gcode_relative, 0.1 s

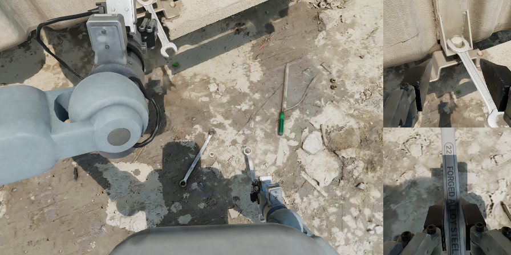R 298 -235 62, 57 6 -82, 10 -100 0, 14. L 520 110 725, 90 1 -43, 1 -100 0, 50. Camera 101 13 1185, 36 -1 -93, -4 -100 0

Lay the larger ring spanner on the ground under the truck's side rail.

T1 G91 G1 X-0.1 Y-0.4 Z-0.3 A0.0 B0.0 C0.0 S0.0
T2 G91 G1 X0.0 Y0.0 Z0.0 A0.0 B0.0 C0.0 S49.6
